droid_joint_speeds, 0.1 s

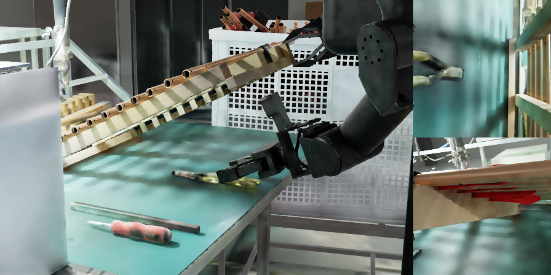R joints 73 -36 32 -151 -84 -26 -5, 163 -105 253, 83 35 -43, -45 -3 -89, 49. L joints 40 18 -32 -89 5 -27 38, 205 150 26, 92 8 -38, 8 -100 0, 65. Camera -338 1277 412, 45 -86 -24, -88 -47 0

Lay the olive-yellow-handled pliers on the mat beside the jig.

[0.00, 0.00, 0.00, 0.00, 0.00, 0.00, 0.00, 0.94, -0.10, -0.02, 0.00, 0.05, 0.04, 0.04, -0.02, 0.39]
